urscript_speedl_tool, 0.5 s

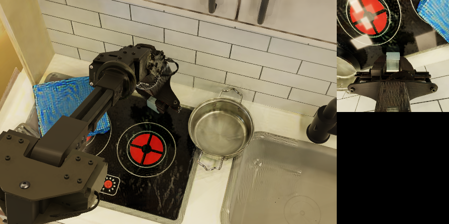R -18 771 423, 16 97 19, -79 1 61, 24. Camera 795, 0 89 46, 100 0 0

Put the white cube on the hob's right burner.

speedl(in_tool([0.003, -0.007, -0.053, 0.00, 0.00, 0.00]), a=5)
rq_move(255)
